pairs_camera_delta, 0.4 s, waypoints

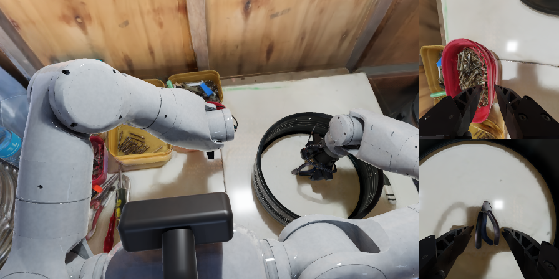R 332 93 919, -14 46 87, -8 -89 46, 62. L -15 -11 902, -6 7 100, 16 98 -6, 25. Camera 888, 0 -46 -89

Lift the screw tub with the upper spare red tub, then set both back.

R: position x=+1 y=-2 z=-7 rotation rx=+0.0 ry=+0.2 rz=+0.1 grip=+1 | L: position x=-1 y=+6 z=+2 rotation rx=-0.6 ry=-0.4 rz=-0.2 grip=+1
